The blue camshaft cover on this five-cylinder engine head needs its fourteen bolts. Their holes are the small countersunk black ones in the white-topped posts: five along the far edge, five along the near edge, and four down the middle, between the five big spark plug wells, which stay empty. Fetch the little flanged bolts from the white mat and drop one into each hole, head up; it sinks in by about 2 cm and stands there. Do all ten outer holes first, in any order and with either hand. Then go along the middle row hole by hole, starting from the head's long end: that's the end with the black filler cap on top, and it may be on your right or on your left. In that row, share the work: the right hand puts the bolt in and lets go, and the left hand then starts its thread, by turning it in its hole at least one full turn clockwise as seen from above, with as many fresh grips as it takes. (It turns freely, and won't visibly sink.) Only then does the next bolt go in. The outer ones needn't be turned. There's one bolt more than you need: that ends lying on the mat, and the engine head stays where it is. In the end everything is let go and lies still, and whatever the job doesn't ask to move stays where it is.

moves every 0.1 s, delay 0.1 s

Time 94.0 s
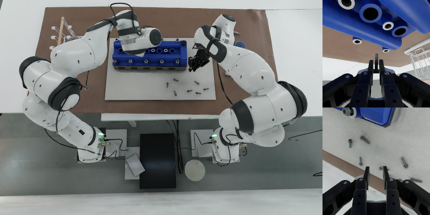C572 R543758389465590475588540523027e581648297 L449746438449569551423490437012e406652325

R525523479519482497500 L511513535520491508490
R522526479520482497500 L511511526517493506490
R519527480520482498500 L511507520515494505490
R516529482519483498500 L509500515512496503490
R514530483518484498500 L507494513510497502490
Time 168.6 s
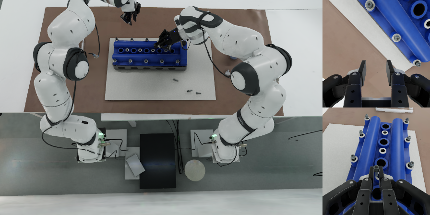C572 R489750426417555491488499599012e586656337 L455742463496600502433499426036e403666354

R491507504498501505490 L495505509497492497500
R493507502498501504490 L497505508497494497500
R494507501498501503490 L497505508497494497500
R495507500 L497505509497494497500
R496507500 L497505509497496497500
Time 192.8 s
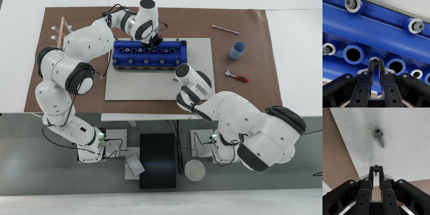C572 R556779365539592506509490599012e582652275 L485762429500600500404500471012e412659340

R483467506499496514490 L502501498499536502490
R480465506498496516490 L502501498499531502490
R474465510498496518490 L502501498499522502490
R470467512498496519490 L502501498499513502490
R469472512498496518490 L502501498499508502490
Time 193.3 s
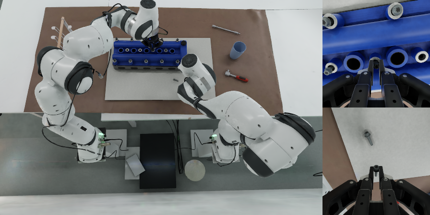C572 R550767371525597507508491599012e587652270 L486762429500600501401500517012e411660341

R465476514497496518490 L502500498499506502525
R462479516496495519490 L502500498499505502525
R462482516496495519490 L501499498499505502525e495503508
R458486520496495520490 L499495500499503502516e494502506
R455490523496495520490 L495490504
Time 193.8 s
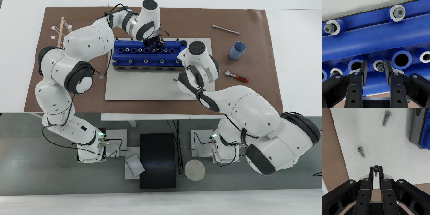C572 R540756377507599508506492599012e590651272 L488763427500600500402500522035e411660341

R456493524496496520490 L492487506
R454495525495496520490 L491483505501497502500
R453495527495496521490 L491481503501494502500
R455496526496496520490 L491480502501492502500
R454496528496496520490 L482476503501487502500
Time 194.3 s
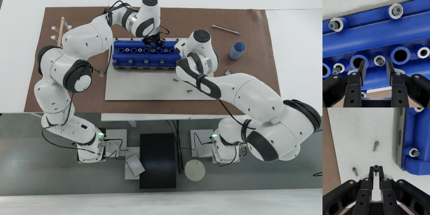C572 R528751385489599506504494600012e591649281 L488760429500600499402500522037e410660342

R454497529497496520490 L474471504501483502500
R456498528497496519490 L470469504501482501500
R455499530497496519490 L464470504501480501500
R455500532497496520490 L461472503501479501500
R457500531498497519490 L462476501500479500500
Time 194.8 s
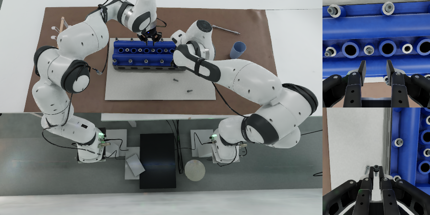C572 R513747395467594502500497600012e590646295 L481753433499600500400499503037e408659341

R457502533498497519490 L460479500500479500500
R456503534498498519490 L458482499500478500500
R458504532498498518490 L459485497500479500500
R458505534498498518490 L458486496500479500500
R458507536498498518490 L457486496500478499500
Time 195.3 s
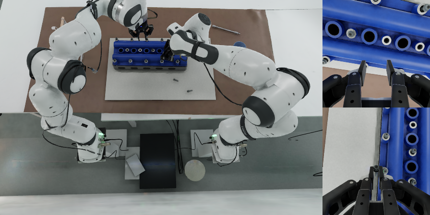C572 R498745404448586498495499600012e588647309 L470748438498600500402498480037e405657339

R460507535499499517490 L459487495500479499500
R459510537499499518490 L458488495500478499500
R458512538499499518490 L457489496500478500500
R461513536499500517490 L460489495500479500500
R460516538499500517490 L457490496500477499500
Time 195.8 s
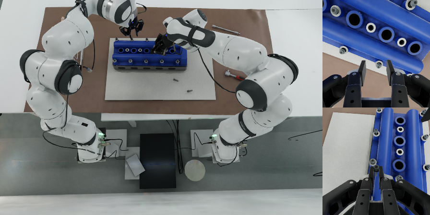C572 R484744413432573494491500600012e585650323 L457746441498600500409498458037e402655337

R459518538499500518490 L453490497500475499500
R467517531499500515490 L461491495500479499500
R471520528498500514490 L458491496500478499500
R474520526498500513490 L457491496500477499500
R481517521499501511490 L465492494500480499500
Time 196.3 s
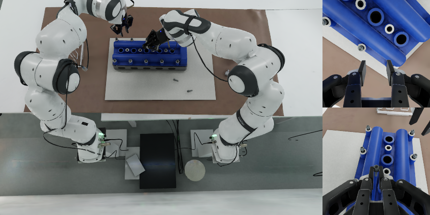C572 R473746422422561492489499599012e582656337 L444745445497600500421498439037e400654336

R485518518499501510490 L465492494500480498500
R489519515499502508490 L468492494501481498500
R492518512499502507490 L471492493501482498500
R495518511499502505490 L473492493501483499500
R497517509499502504490 L476493492501485499500
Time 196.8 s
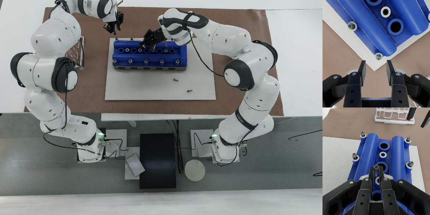C572 R467749426416553490487499599012e581661345 L432745448497600499437498422037e397654335

R499516508499502503490 L480493492501486498500
R500515507499502503490 L483493491501489498500
R500515507499502503490 L485493491501490498500
R500515507499503502490 L486493491501491498500
R500515507499503502490 L486493491501491498500
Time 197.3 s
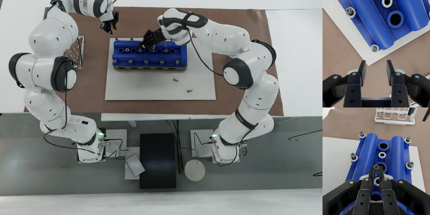C572 R466750427416553489487499599012e580662346 L427745449497600499446498416037e396654336

R501515506499503502490 L487493491501493498500
R501514507499503502490 L487493491501494499500
R501514507499503502490 L489493490501495499500
R501514507499503502490 L491493490501495499500
R501514506 L492493490501496499500
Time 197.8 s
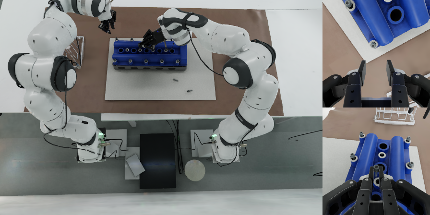C572 R466750427415552489487499599012e580663347 L424745450497600499449498414037e396654336

R501511505 L493493489501496499500
R501506504 L493493489501496499500
R500501503 L493493489501496498500
R500497501 L494494490501497498500
R500497500 L496495492
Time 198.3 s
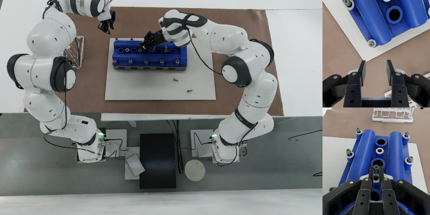C572 R466754429414551491489500599012e580664349 L423744448498600499451498413037e396653334

R500498499 L498498496
R500499498
R500499497 L502502502
R500499498 L502502504
R500499498 L502502504
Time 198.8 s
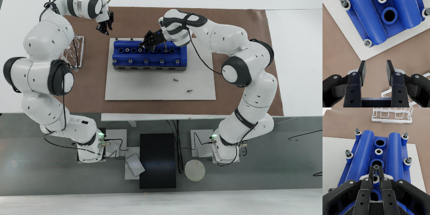C572 R466754429414550491489499599012e580664349 L422743446499600500453499412037e395652331

R501499498 L501501504
R502499499 L501501504
R502499499 L501501503
R502500499 L501501503
R502500499 L501501503
R502501499 L501501503
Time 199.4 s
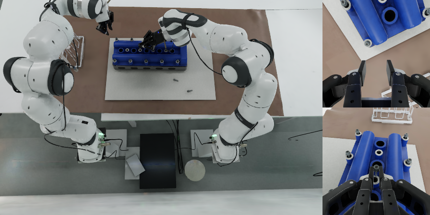C572 R466753429414551491489499599012e580664349 L422743446499600500453499412037e395652331

R502501498 L501501503
R502501498 L501501503
R501501498 L501500503
R501501497 L501500502
R501501498
R500506498 L500499500500477501500
R500509499 L500499499500458501500
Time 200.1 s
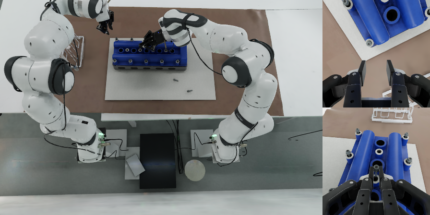C572 R466754429414551491489499599012e580664348 L422743447499600500453499412037e395652332

R499510499 L500499499500457501500
R499510501 L500500498501448501500
R498510502 L500500498501442501500
R498508503 L500500499501452501500
R497509503 L499500499501447501500
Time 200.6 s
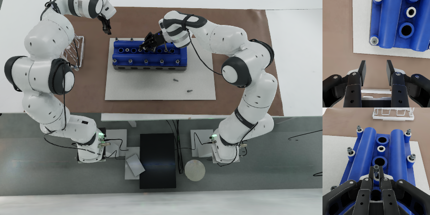C572 R467756427415551491490501599012e580664348 L422743447499600499515499401037e395652332

R497511504 L498500499501442501500
R496510504 L498500499501452501500
R496511504 L498500499501446501500
R496511505 L498501499501441502500
R496510505 L498501499501452502500
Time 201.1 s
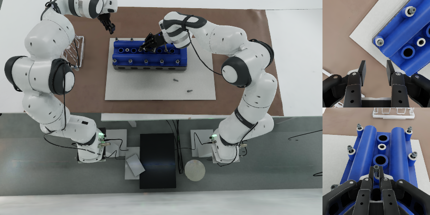C572 R467757427415552491490501599012e580664349 L423743447500600499574499433037e395652332

R495510505 L497501500501446502500
R495510505502499502490 L496500500501441502500
R495509505502499502490 L496500500501452502500
R495508505 L496500500501470503500
R496508505 L496500500501486503500
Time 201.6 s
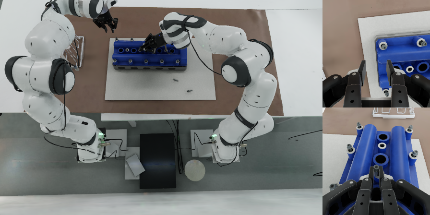C572 R467758427415551491490501599012e580665349 L423743446501600499600499493037e395652332

R496508505 L496500500501494503500
R496507505 L496500501501497503500
R496507505 L496500501501498503500
R497507505 L496500501501499503500
R497507504 L496500500
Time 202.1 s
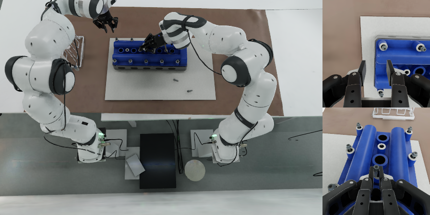C572 R467758428414551491489499599012e580665350 L423743446501600499600499502037e396652332

R498506503 L497500500
R499504501 L498500500
hold
R500498499
R501498499
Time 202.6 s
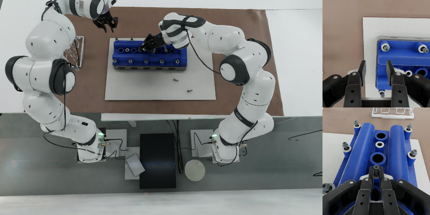C572 R466760429414550491489500599012e579667352 L423743447498600500600502502037e396652332

R501498499
R501498499
R501498499
R501498499
R501498499
R501498499
R501498499
R501498499500499499515 L499500499500479500500
R501498499500500499515 L499500499501458500500
R501497500500500500515 L500500499501443500500
R501496500500500500507 L500500499501437500500
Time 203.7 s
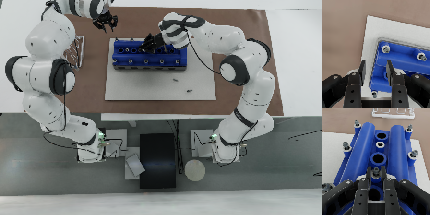C572 R466760428414551491489499599024e579666351 L422743447498600500596501527037e396652332

R505489497500500496500 L500500499501434500500
R508482494501499492500 L500500499500433500500
R519476486501499487500 L505500496500450500500
R528472478501500483500 L511500494499468500500
R529477475501500484500 L513500493499482500500
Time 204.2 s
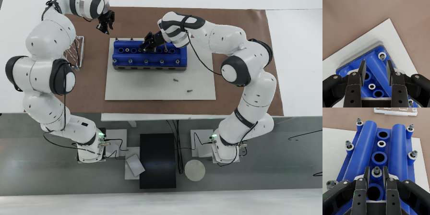C572 R468758428418557490486498599027e580664349 L423743447499600501549500587037e396652332

R535482468501501482500 L521501489499484500500
R540488464501500481500 L528501485498482500500
R538492467501500483500 L527501485498484500500
R540493465501500482500 L531502482498483500500
R543495464501500481500 L532503481498481500500
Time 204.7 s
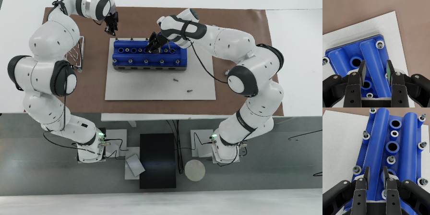C572 R478752420433573491483497599027e582656336 L432743444499600501528499596037e398652332

R538495466500500483500 L527503482498483500500
R540495464500500483500 L529504481498483500500
R543496462500500482500 L531505481499482500500
R539497466500501484500 L527505483499484500500
R540497464500501483500 L529508482499483500500
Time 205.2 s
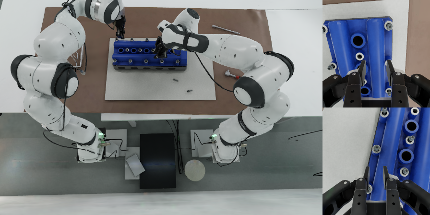C572 R489752411449586492481498598027e584651325 L443744440499600501507499600037e399652331

R543498463500500482500 L530510483499481500500
R539498466500500484500 L527510486499483500500
R540499465501501483500 L529513487500482500500
R542500463501501482500 L530516487500481500500
R537500466501501484500 L526516489500483500500
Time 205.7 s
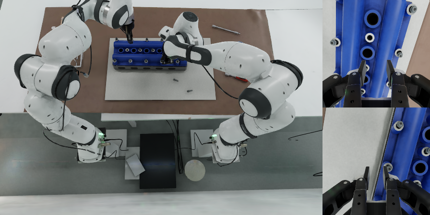C572 R502753401471595493478500598027e587648314 L455747434499600500482500598037e402653331

R538501464501501483500 L524520490500484500500
R541502463502500482500 L521522491500483500500
R537502467501501484500 L517520493500485500500
R539504466502501483500 L513520494500486500500
R542506466502501482500 L510520495500487500500
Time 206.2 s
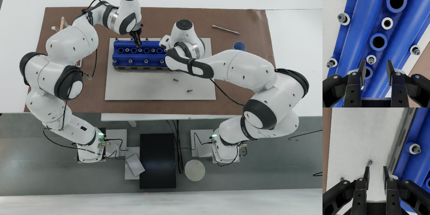C572 R514755391492600495476503597027e589647306 L464754430499600500461499592037e404654332

R538505469502501484500 L507516496500489500500
R539507468503501483500 L505515497499492500500
R541509468503500481500 L504513497499493500500
R538508471503501483500 L503511498500494500500
R538512472503501483500 L503509498500496500500
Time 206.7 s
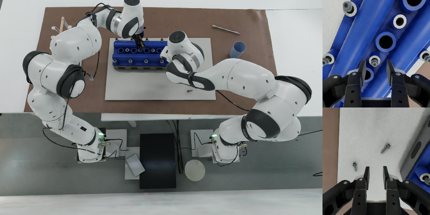C572 R525760381513599498475506597027e589646299 L466760430499600500450499587037e406655334

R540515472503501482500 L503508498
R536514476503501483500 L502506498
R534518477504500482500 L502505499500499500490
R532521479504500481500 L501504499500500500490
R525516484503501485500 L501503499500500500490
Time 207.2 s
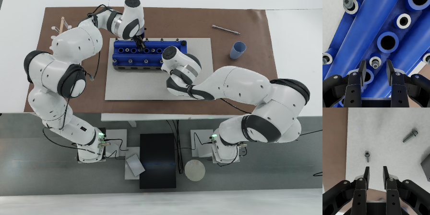C572 R536767373534594502474508596027e588646297 L466762429499600500448499585032e406655334

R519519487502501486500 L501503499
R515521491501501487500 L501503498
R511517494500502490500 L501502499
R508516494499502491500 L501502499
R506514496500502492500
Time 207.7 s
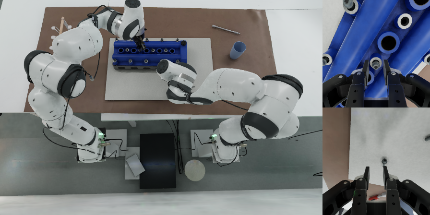C572 R541775369548588506473508596027e585647301 L466762429499600500448499586027e406655334

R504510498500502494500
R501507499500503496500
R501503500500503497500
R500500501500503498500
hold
